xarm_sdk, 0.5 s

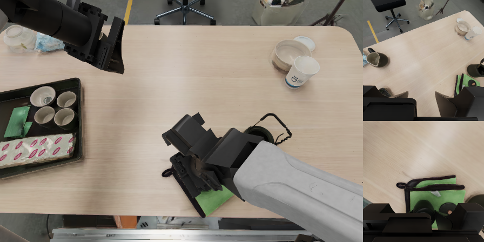R 180 -72 35, 20 13 -97, 51 -86 -1, 57. L 427 144 198, 41 -39 -82, -58 -81 10, 74. Camera 105 -14 548, 43 -1 -90, -5 -100 -1
right.set_servo_cartesian([179.7, -72.1, 34.9, -179.5, -13.6, 30.3])
right.set_gripper_position(654)
left.set_servo_cartesian([427.3, 144.2, 198.3, 173.2, -34.1, -31.7])
left.set_gripper_position(850)

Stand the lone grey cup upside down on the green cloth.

right.set_servo_cartesian([172.0, -78.4, 28.5, -179.7, -11.6, 30.4])
right.set_gripper_position(846)
left.set_servo_cartesian([425.7, 143.2, 199.3, 172.8, -34.2, -31.3])
